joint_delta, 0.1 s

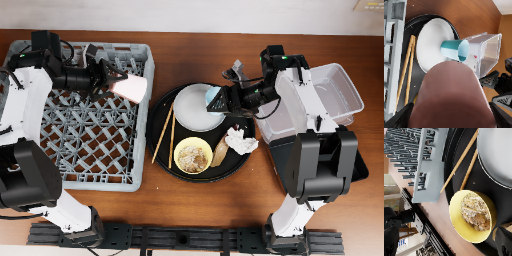R joints 5 104 86 -72 -51 -11, 324 -90 194, -7 77 -63, 26 -59 -76, 83. L joints 12 98 86 -63 51 -15, 376 187 241, 31 -74 -60, 15 -58 80, 63. Camera -47 -32 912, 40 2 -92, 3 -100 -1

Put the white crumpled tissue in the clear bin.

R505484510483612393499 L527520561424392622483
